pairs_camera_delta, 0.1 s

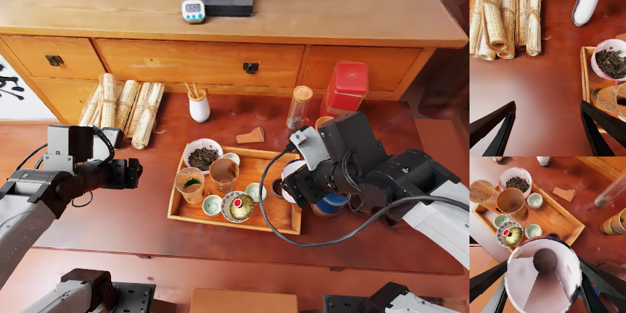R 141 42 567, -33 6 94, 80 -52 31, 81. L -281 29 637, 6 -8 99, 100 6 -6, 88. Camera 709, -1 -53 -85

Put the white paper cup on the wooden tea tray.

R: position x=-19 y=+29 z=+7 rotation rx=+1.2 ry=-2.0 rz=-1.7 grip=-4 | L: position x=+0 y=+0 z=+0 grip=+1
